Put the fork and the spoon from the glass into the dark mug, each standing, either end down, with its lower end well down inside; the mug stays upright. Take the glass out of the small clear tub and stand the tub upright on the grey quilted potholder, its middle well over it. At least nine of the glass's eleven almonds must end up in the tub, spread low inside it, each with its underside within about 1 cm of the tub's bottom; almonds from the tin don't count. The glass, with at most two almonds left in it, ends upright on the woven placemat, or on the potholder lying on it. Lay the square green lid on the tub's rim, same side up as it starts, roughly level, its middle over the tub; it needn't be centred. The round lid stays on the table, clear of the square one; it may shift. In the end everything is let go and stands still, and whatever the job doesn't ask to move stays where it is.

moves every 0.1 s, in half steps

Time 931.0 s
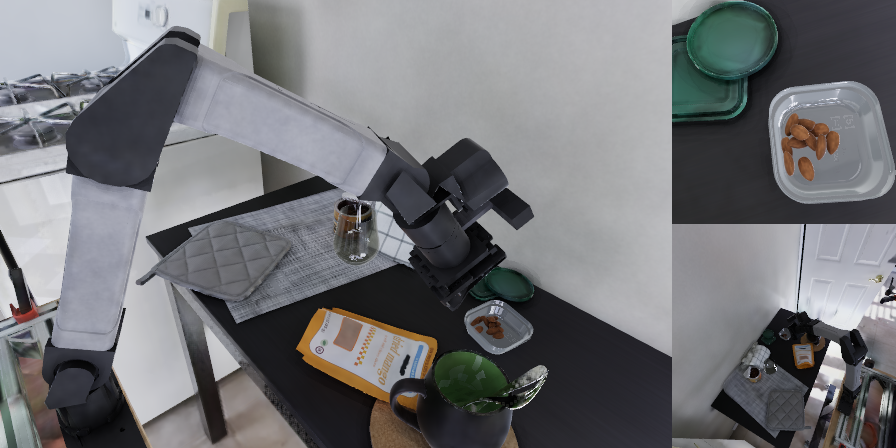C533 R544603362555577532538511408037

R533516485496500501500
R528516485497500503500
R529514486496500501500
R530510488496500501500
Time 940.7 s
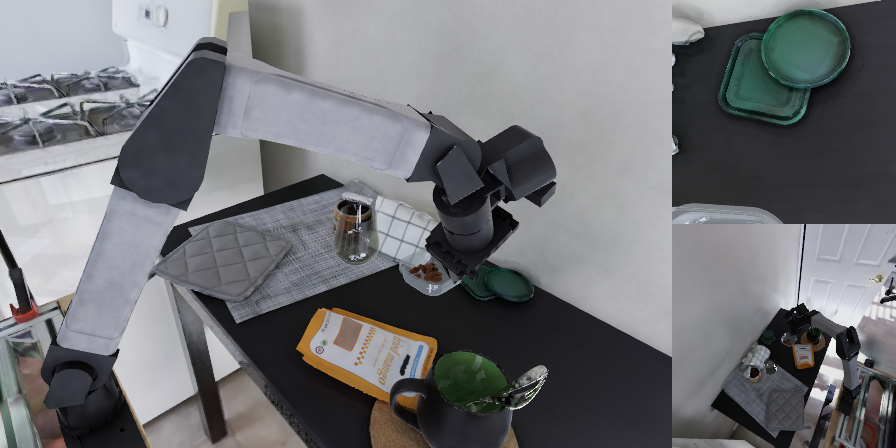C533 R545596366539578549561518423001

R411482546504480500499
R411486546503482501499
R410488544503482501499
R412490543503482501499
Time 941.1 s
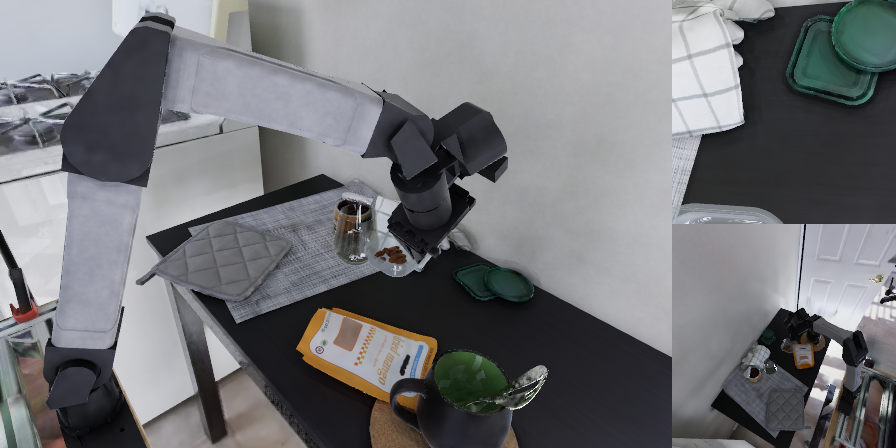C533 R532592372534578552568518429001

R411494541503482501499
R411496541503482501499
R409500542503482503499
R411504541503482503499
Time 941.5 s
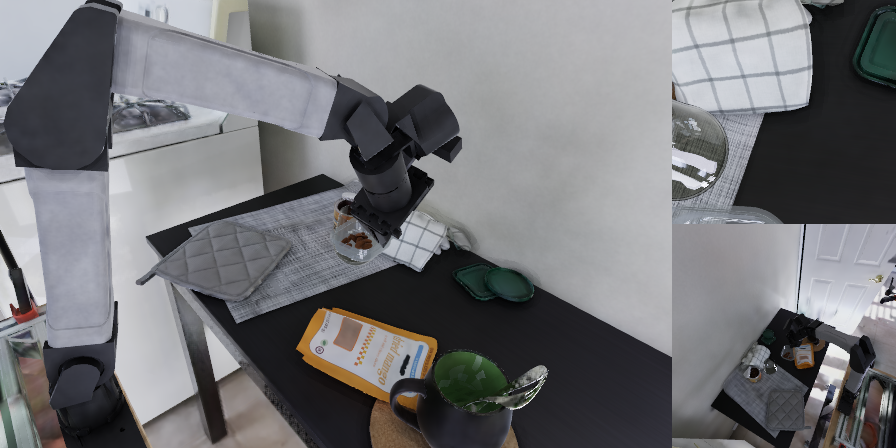C533 R519590378530578555574517435001

R412506543503482503499
R409508542501482504499
R410510544502484506499
R411512541502486506499
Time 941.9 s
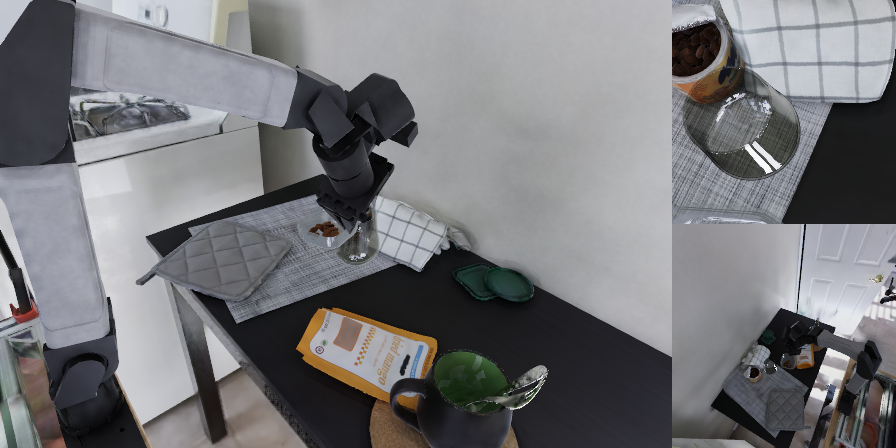C533 R506589386524577559581517444001

R413518541502486506499
R412522539500488504499
R414526538498488505499
R416528537498488505499
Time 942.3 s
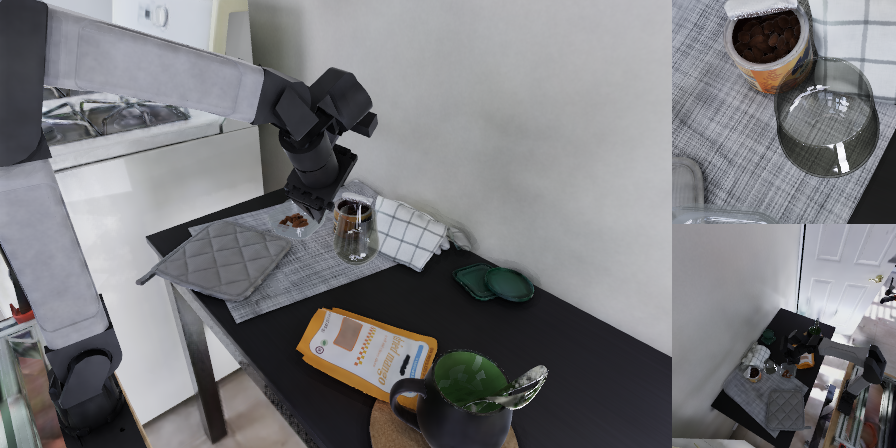C533 R494589393519576562587517453001

R418530537498490507499
R418532537498490507499
R418534537498490507499
R420536536498490505499
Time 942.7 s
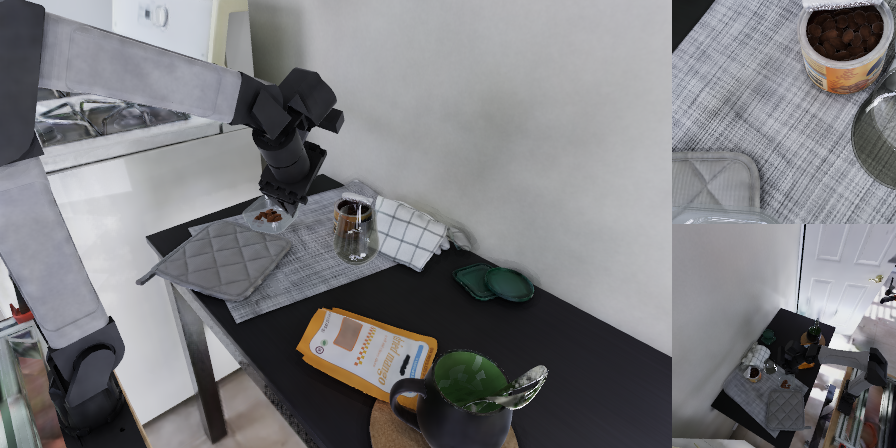C533 R482592401513576564591517461001

R421540535496490506499
R423544534496490506499
R425548534496490506499
R426554531494490507499
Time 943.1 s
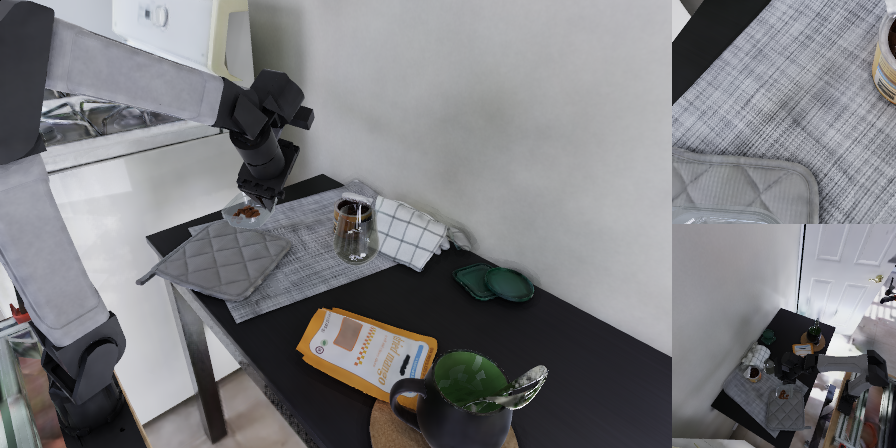C533 R471594410508575566594516470001

R433566526492492507499
R440578522490494508499
R452596508489496511499
R461598498487498511499
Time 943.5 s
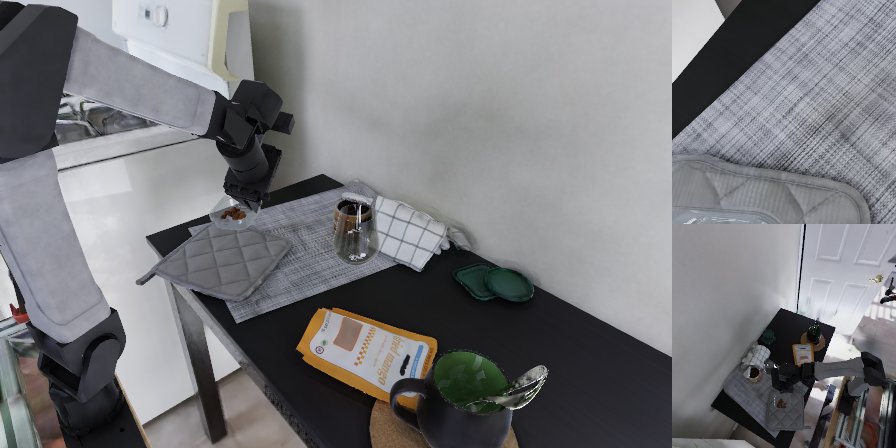C533 R465599416505574568596516476001

R470582488487502510499
R475572486488502509499
R480566487492502507499
R481568484490502508499
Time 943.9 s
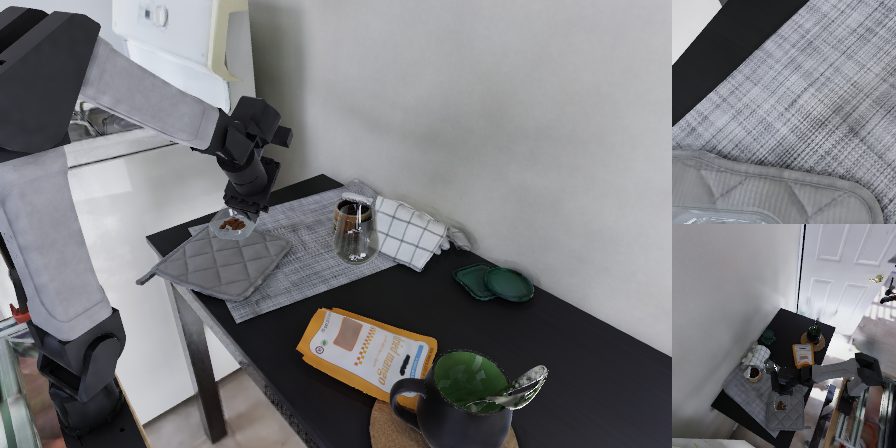C533 R463606417504574567596516476001

R479570480488502509499
R479560480488502509499
R480556482490502508499
R480554482490500508499
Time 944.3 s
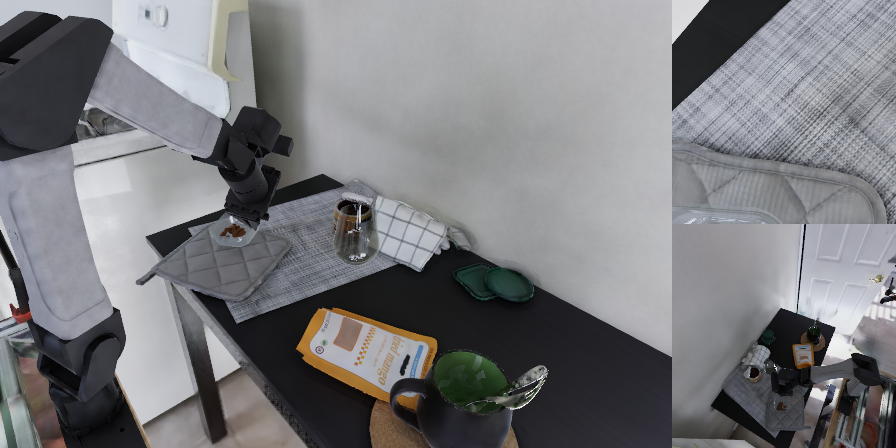C533 R463610417504574567596517476001

R480558482490500508499
R479560480490500508499
R479554480490500508499
R479546478490500508499
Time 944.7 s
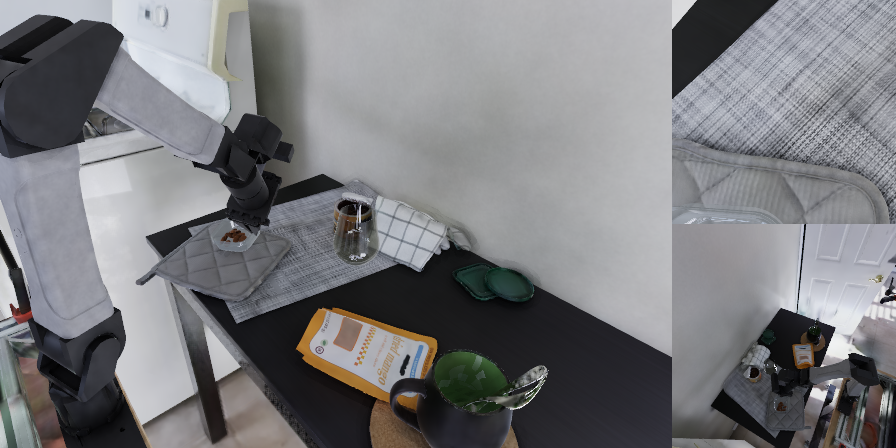C533 R463613417504575566596517476001

R479540480490500508499
R480538482492500507499
R480538482492500507499
R480538482492500507499
R481534484492500507499
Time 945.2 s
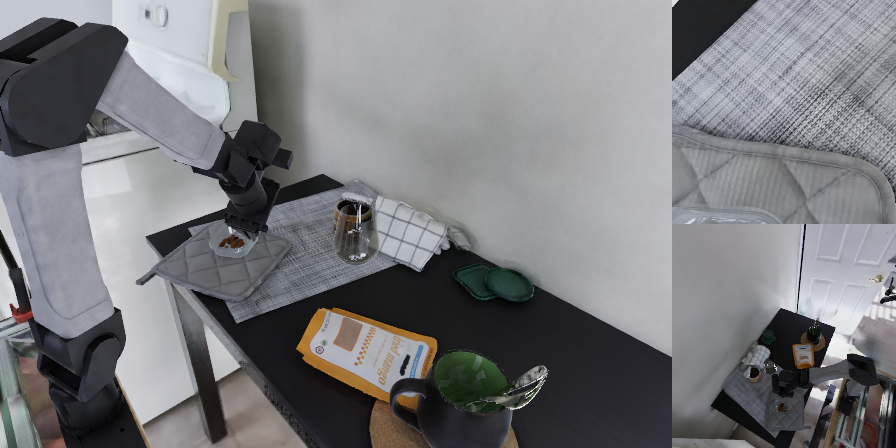C533 R462616415503576564595518475001

R488518492495500504499
R495506498
R495504498
R497504499
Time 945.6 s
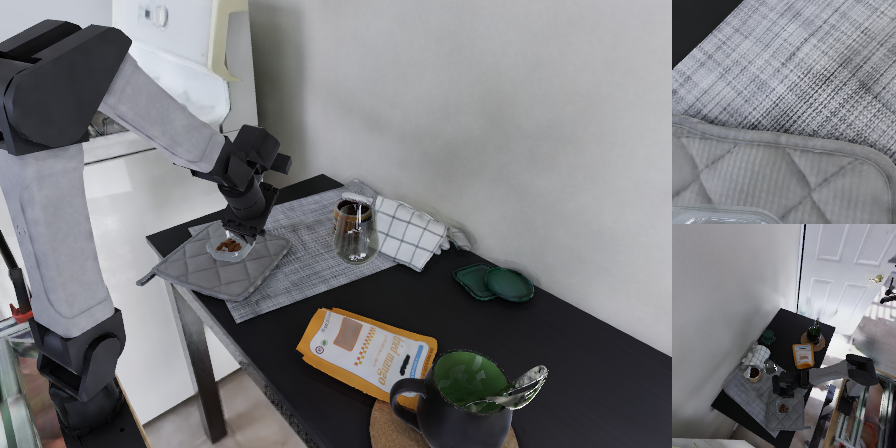C533 R461617415502577564595518475001

hold
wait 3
R499500498500500500527
R499500498500500500527
R500500500500500500521
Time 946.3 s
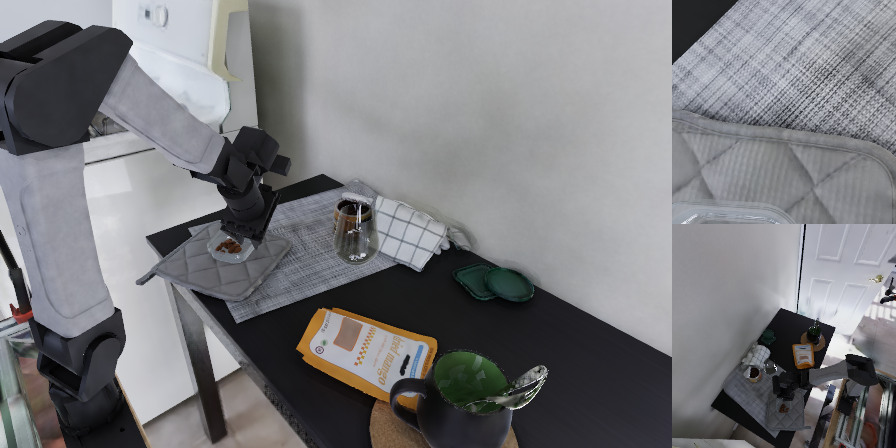C533 R461618414502577563595519475029

hold
R503496501
R503496501
R503496503
R503496501
R505484491
R507472480
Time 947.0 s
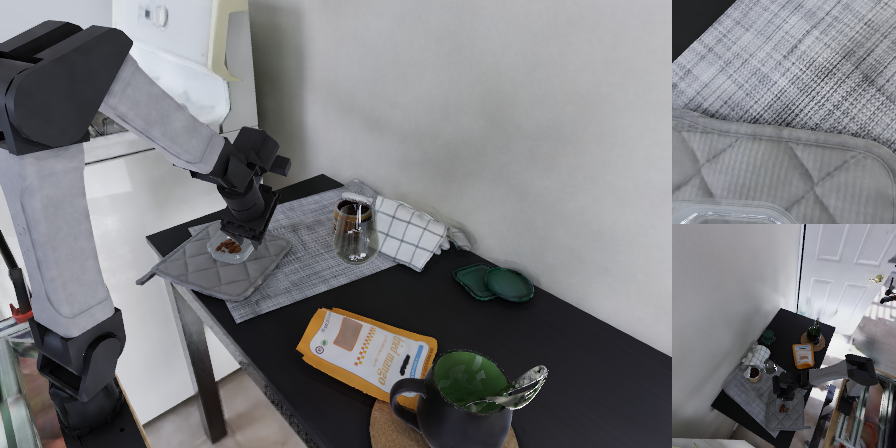C533 R460618414501578562595519474028

R507450463502502499510
R508426456506502498510
R521418451507504495505
R531424449506506493500
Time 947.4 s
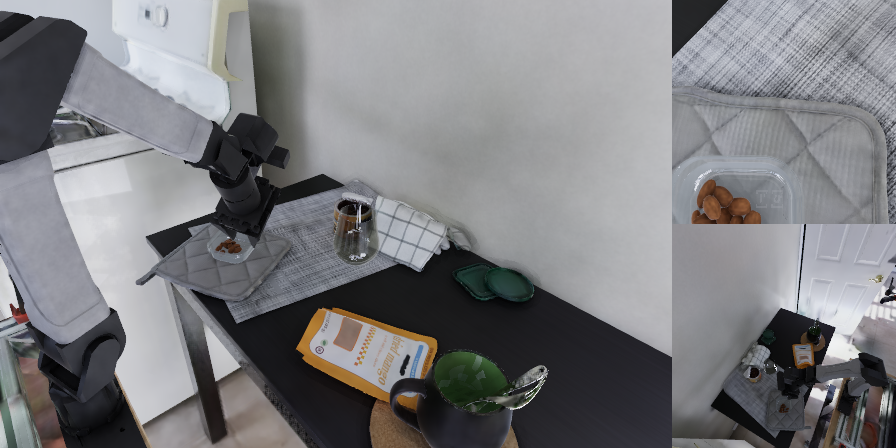C533 R460611407501579561594520472039

R552442458504510494500
R569452468505514491500
R585460482505518490500
R595456490506520487500
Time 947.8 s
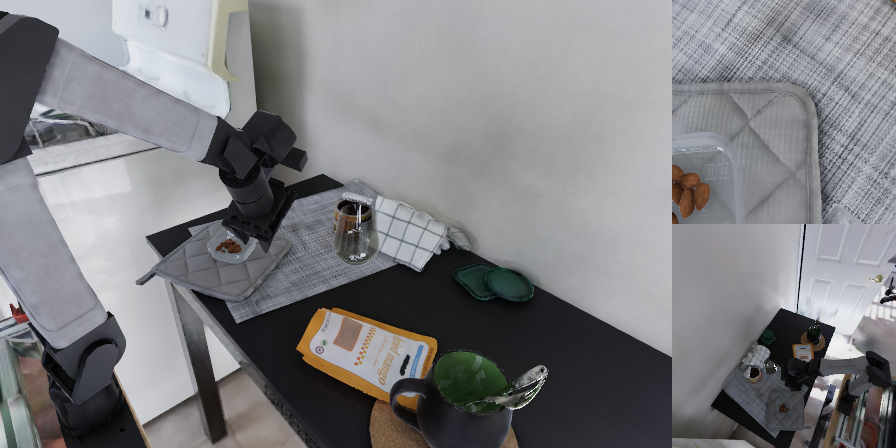C533 R469607399508580559591519463039

R603460494506522487500
R604472487500524489500
R605480482498524490500
R605480482497524488500
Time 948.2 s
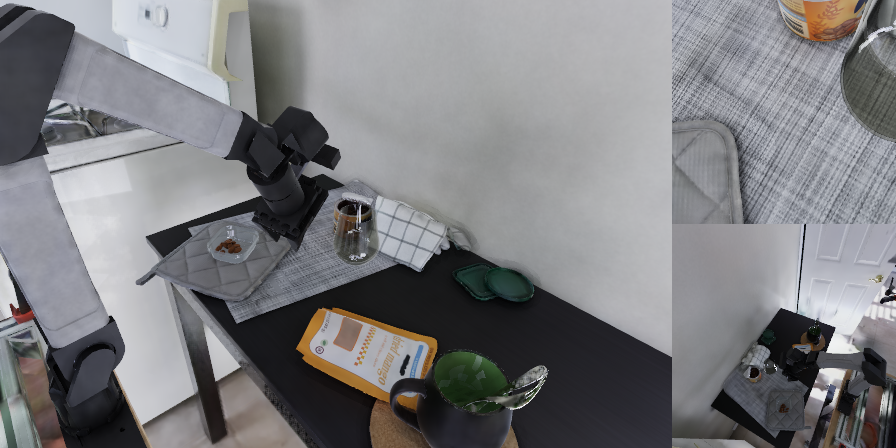C533 R481605397516580558586517453039

R607476482497524488500
R606476480496526489500
R608476479496526489500
R607478477496528489500
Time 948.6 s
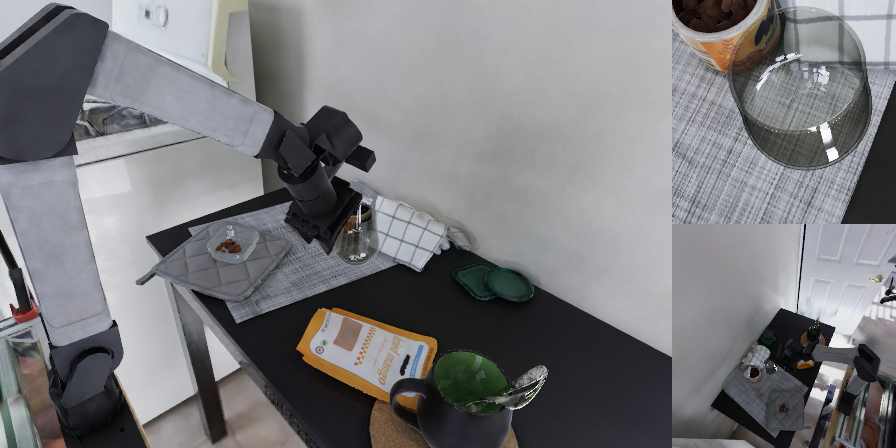C533 R498604394527581553579513440039

R608478475496528489500
R607478473496530489500
R607478473496530489500
R606478473494530491500
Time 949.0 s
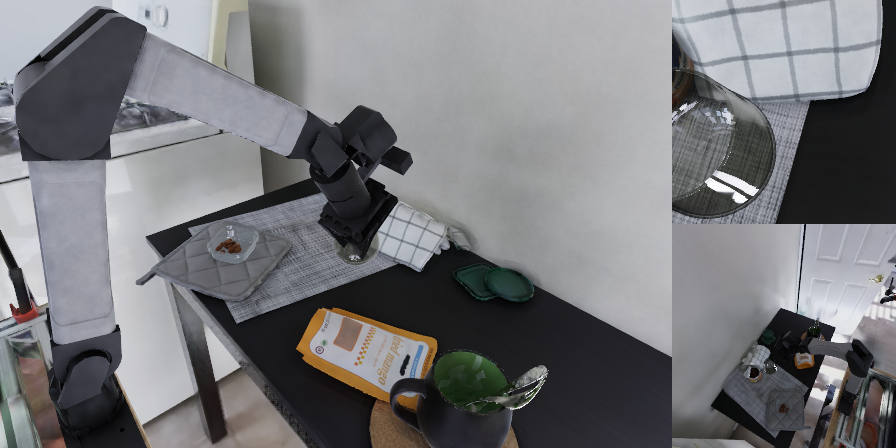C533 R512604391536581547571509430039

R605480472494532491500
R607480471496532491500
R606478469496532491500
R605478467495532493500
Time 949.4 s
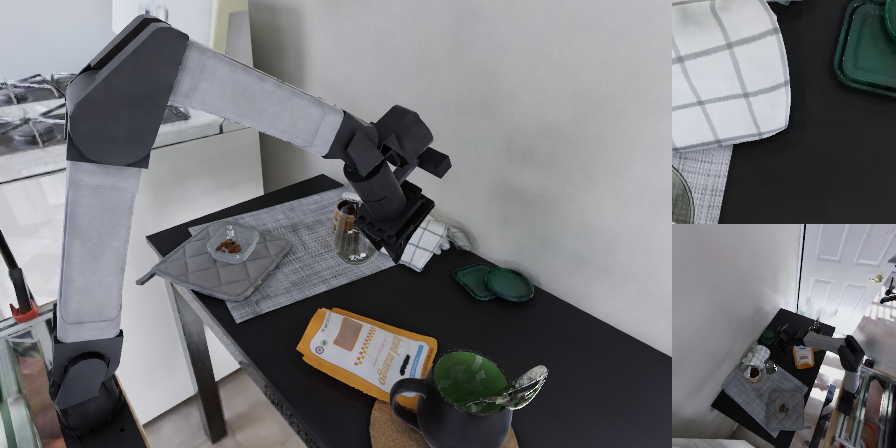C533 R527603388543581539561505421039

R600478469495530493500
R590480471496528491500
R576482474497524493500
R554484479498518494500
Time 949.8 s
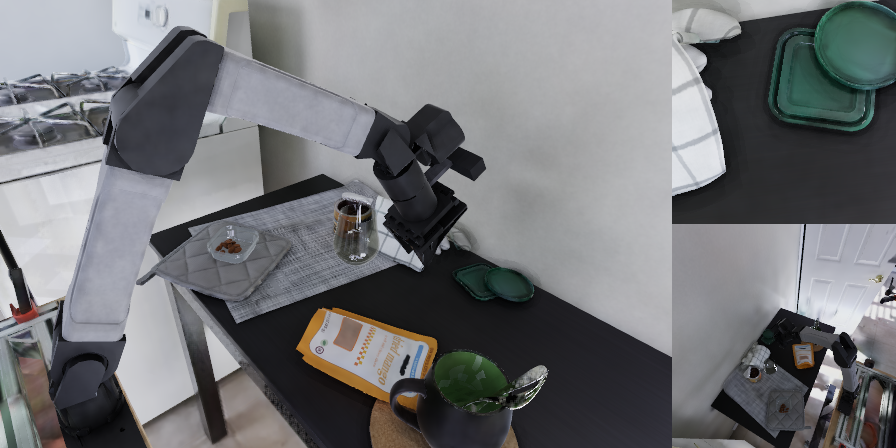C533 R537603385549581533553503415039

R548482481498516494500
R546482480498516494500
R547482482500516494500
R543484479500514494500
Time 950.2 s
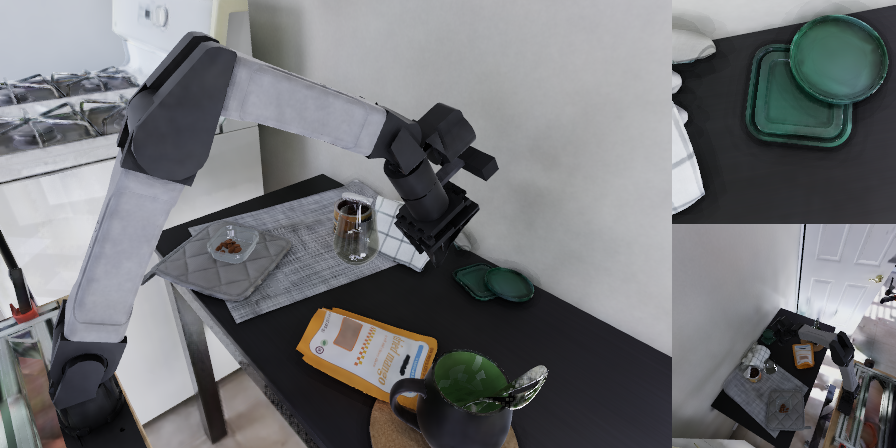C533 R542602384551581529548501412039

R539486478499514496500
R539484480499512496500
R540484482500512496500
R538484483500512494500
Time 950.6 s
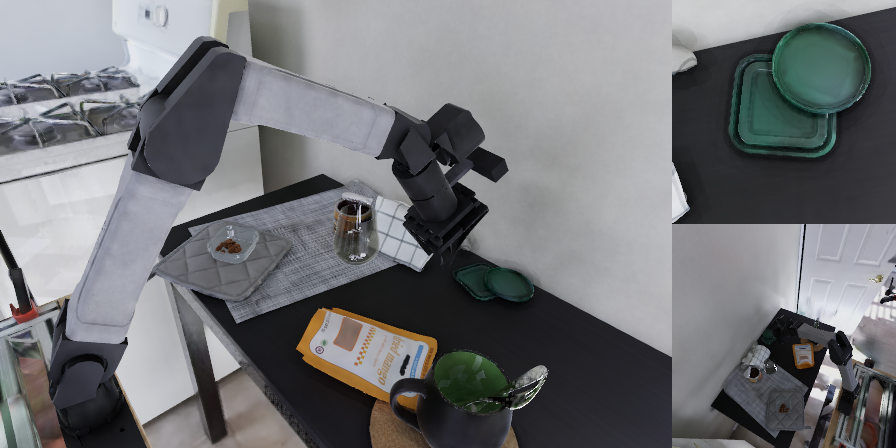C533 R545602384553581527545500411039

R532484483500510496500
R526486483499508496500
R522486485499508496500
R520486486500508496500
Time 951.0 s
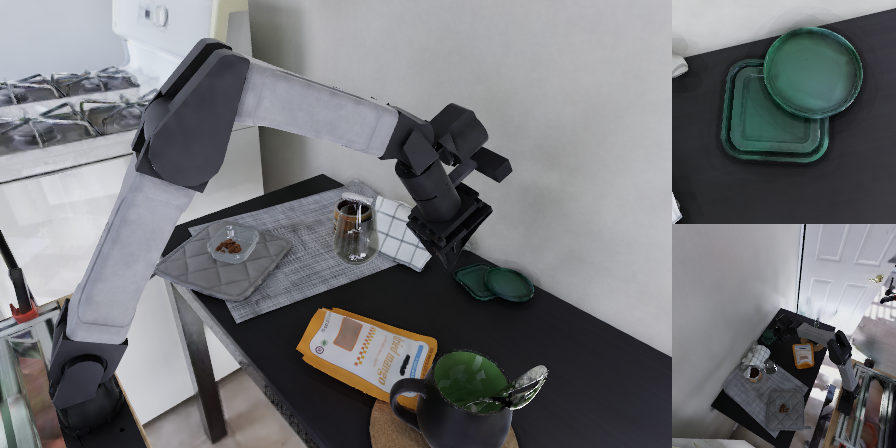C533 R546602383553581526544500410039

R520486486500506496500
R520486486501506497500
R519486488
R512492493
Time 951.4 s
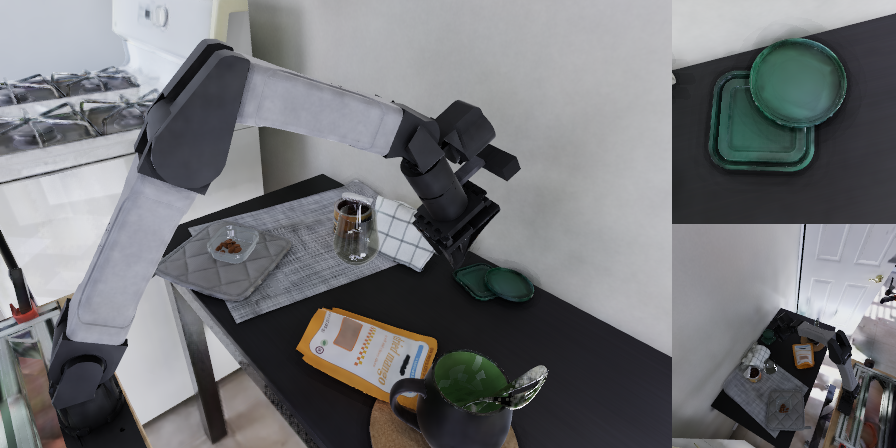C533 R549600382555580525542500409039

hold
hold
hold
hold
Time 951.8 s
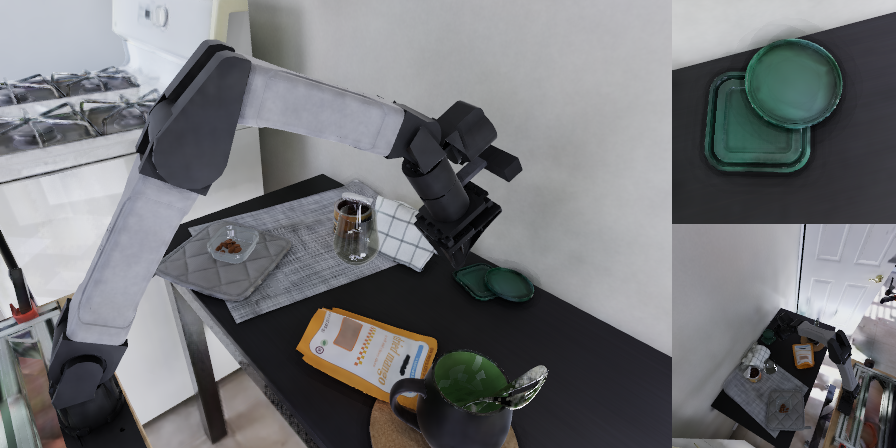C533 R549601381555580525541500409039

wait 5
R510508505500500496500
R524516508502500493500
R539528512505500490500
R546536514505502490500
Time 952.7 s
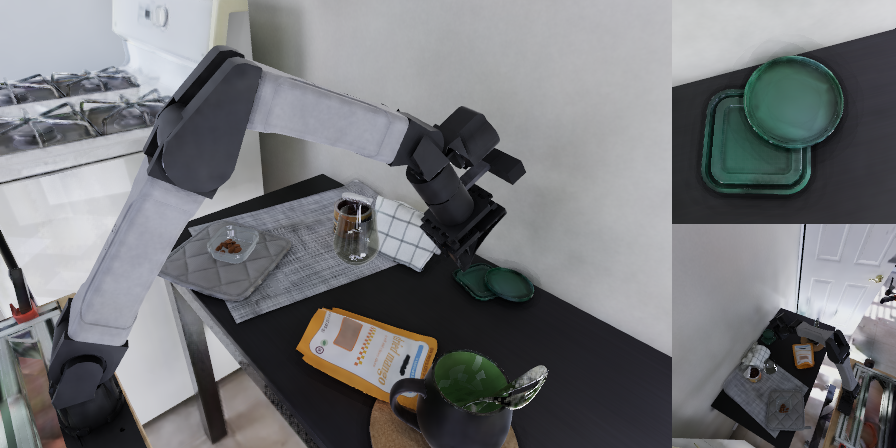C533 R553603383558577526541500409039

R555540513506502487500
R561538513507502484500
R560538511507502484500
R558540510506502487500
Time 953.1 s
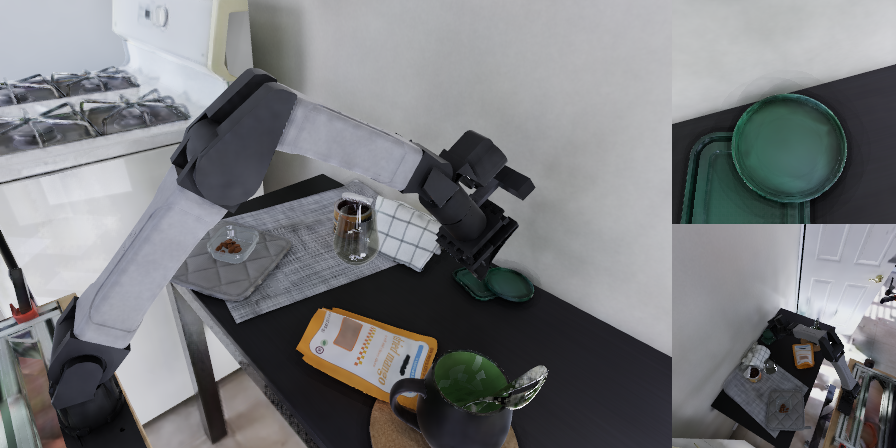C533 R563611386564571529541500409039

R551544510505502490500
R544544508503502490500
R529530504502502493500
R522528500
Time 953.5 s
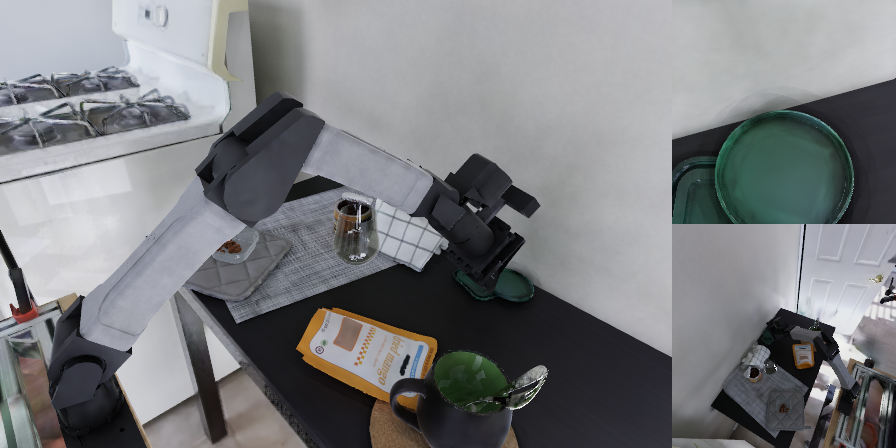C533 R568619388567569529540500408039

R522522500
R520518501
R514522499
R512520497
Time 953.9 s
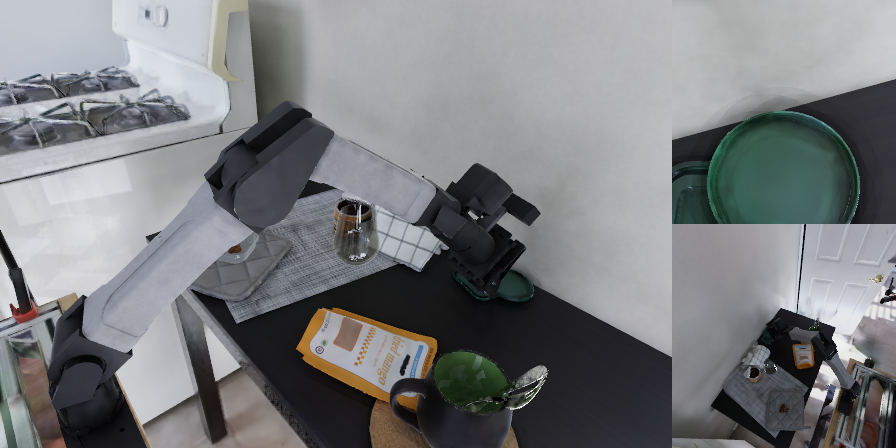C533 R570622389567568529540500408039

R512518497
R509514496
R509514496
R509514494
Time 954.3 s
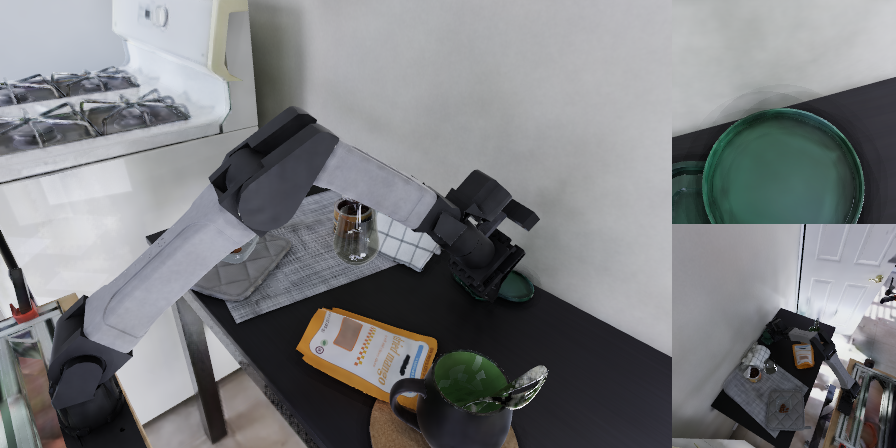C533 R571625389568567529540500408039

R507518495
R504520494
R502518493
R499518492
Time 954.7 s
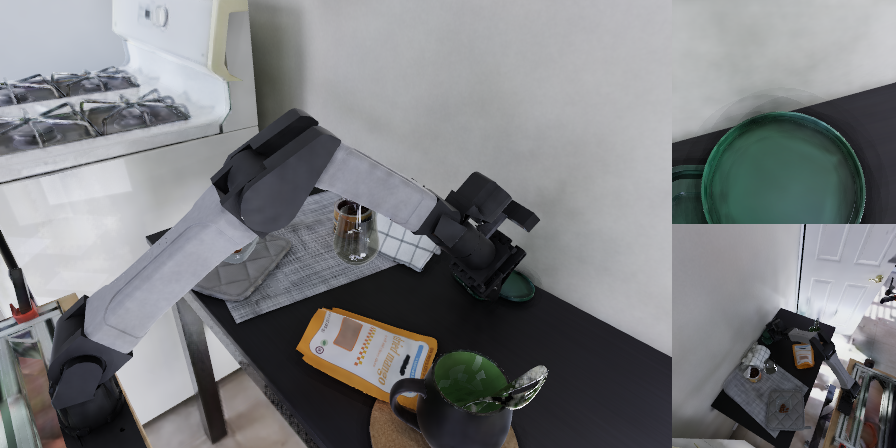C533 R572625390569566530540500408039

R499518492
R499518492
R499518492
R499518492
R496518491
